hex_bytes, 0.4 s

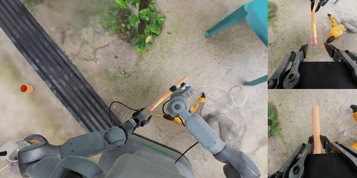R 142 1057 102, 7 92 39, 65 26 -72, 22. L -33 1013 -55, 52 76 39, 67 -8 -74, 57. Camera 1189, -12 99 9, 99 12 0

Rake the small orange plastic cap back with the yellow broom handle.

7FD7FE800800800800FFF8197E69B57FF80C80E8B3
